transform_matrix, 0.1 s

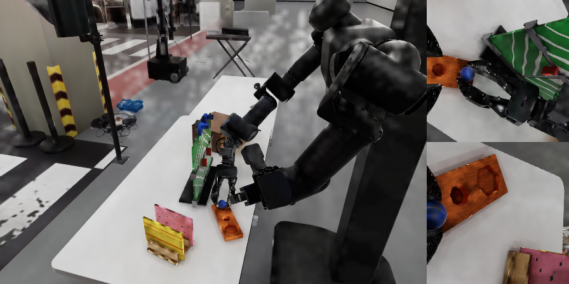R 371 209 36, -1 75 -66, 100 1 0, 30. L 296 319 178, 44 -56 -70, -79 -62 0, 29. Camera 221 1039 797, 19 -85 -50, -98 -21 0
right matrix: -0.011 1.000 -0.006 0.371 0.663 0.012 0.749 0.209 0.749 0.005 -0.663 0.036; gripper: 0.030
left matrix: 0.433 -0.788 0.438 0.296 -0.554 -0.616 -0.561 0.319 0.711 0.001 -0.703 0.178; gripper: 0.029

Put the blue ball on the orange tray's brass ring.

right matrix: -0.007 1.000 -0.009 0.369 0.670 0.011 0.742 0.207 0.742 0.000 -0.670 0.031; gripper: 0.044
left matrix: 0.433 -0.788 0.438 0.296 -0.553 -0.615 -0.562 0.318 0.712 0.001 -0.702 0.178; gripper: 0.030
